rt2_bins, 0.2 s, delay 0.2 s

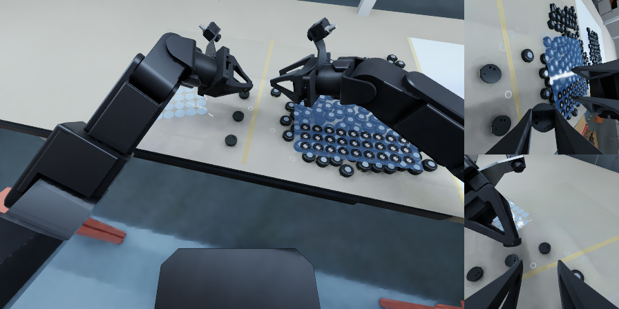R 593 -84 108, 52 76 -39, 81 -58 -5, 40. L 587 -4 93, 20 -81 -55, -32 -58 75, 24. Base. Camera 217 24 422, 50 0 -87, 0 -100 0

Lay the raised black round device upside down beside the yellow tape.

0 137 127 122 106 144 124 150 130 127 119 153 114 126 220 128 128 128
